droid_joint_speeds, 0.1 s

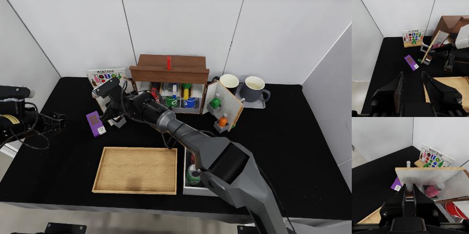R joints 49 133 -118 9 28 -11, 413 188 145, 46 66 -59, 82 -58 0, 15. L joints -4 58 -53 1 44 -2, 297 298 225, 68 -2 -73, -2 -100 0, 45. Camera 21 -49 638, 57 1 -82, 2 -100 0

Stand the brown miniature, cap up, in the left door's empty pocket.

[0.00, 0.03, 0.15, 0.05, -0.17, -0.06, 0.90, 0.00, 0.00, 0.00, 0.00, 0.00, 0.00, 0.54]
